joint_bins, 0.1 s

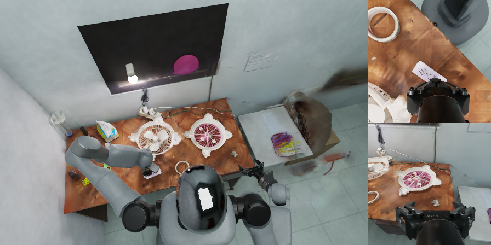R joints -120 72 71 134 20 -32 -38, 304 -343 183, 78 22 -58, 28 -96 1, 102. L joints 143 44 -57 -114 -15 23 33, 314 251 20, 0 0 -100, -82 58 0, 2. Camera -110 46 1399, 50 -2 -86, -6 -100 -1

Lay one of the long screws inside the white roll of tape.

128 128 128 128 128 128 128 255 126 129 127 126 127 129 129 0
